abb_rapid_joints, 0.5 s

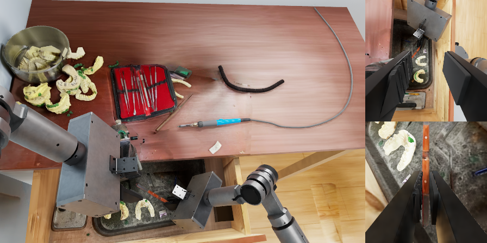R joints 126 -86 -95 -77 49 85 -22, 372 -100 -125, 5 54 -84, 81 -51 -28, 9. L joints 6 95 -59 -67 -72 100 5, 386 -13 132, -15 -42 -89, -98 -5 19, 40. Camera 298 -62 623, 41 -11 -90, -8 -99 9
T_ROB_R: MoveAbsJ [125.6,-86.1,-94.9,-77.1,49.1,85.2,-22.4], vmax, fine, tool0;
T_ROB_R: g_MoveTo 8.6;
T_ROB_L: MoveAbsJ [5.9,94.6,-59.1,-66.6,-72.2,100.0,5.1], vmax, fine, tool0;
T_ROB_L: g_MoveTo 39.6;

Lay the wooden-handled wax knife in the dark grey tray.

T_ROB_R: MoveAbsJ [125.2,-86.2,-95.0,-76.4,49.3,84.3,-23.5], vmax, fine, tool0;
T_ROB_R: g_MoveTo 4.3;
T_ROB_L: MoveAbsJ [5.7,93.9,-57.5,-66.7,-73.4,98.9,4.9], vmax, fine, tool0;
